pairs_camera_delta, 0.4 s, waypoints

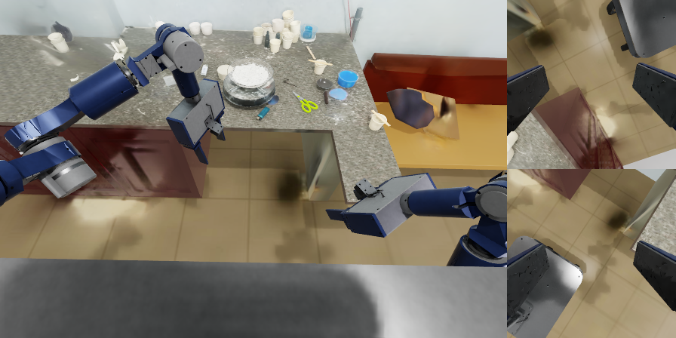R 226 86 589, -27 15 95, 83 -46 31, 86. L -119 -61 691, 12 59 80, -44 75 -49, 86. Base. Head 0 57. Camera 713, 2 -54 -84

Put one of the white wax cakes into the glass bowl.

R: position x=+0 y=+0 z=+0 rotation rx=+0.1 ry=-0.1 rz=+0.0 | L: position x=+0 y=+0 z=+0 | base forward=+20 left=+0 turn_left=+0.0 | head pan=+0.0 tilt=-0.1
